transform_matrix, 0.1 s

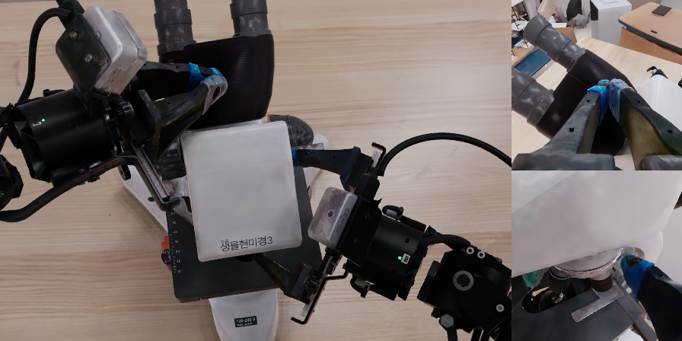R 246 -7 243, 53 85 -9, 83 -48 29, 66. L 293 22 353, 45 -87 -21, -89 -46 -1, 0. Camera -4 11 802, 44 -3 -90, -7 -100 0
right matrix: -0.199 0.827 0.526 0.246 0.228 -0.483 0.846 -0.007 0.953 0.288 -0.092 0.243; gripper: 0.066
left matrix: 0.090 -0.890 0.447 0.293 -0.188 -0.456 -0.870 0.022 0.978 -0.006 -0.208 0.353; gripper: 0.000

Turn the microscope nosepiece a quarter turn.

right matrix: -0.159 0.749 0.644 0.242 0.196 -0.615 0.764 -0.003 0.968 0.247 -0.049 0.242; gripper: 0.052
left matrix: 0.111 -0.885 0.452 0.294 -0.221 -0.465 -0.857 0.026 0.969 -0.005 -0.247 0.342
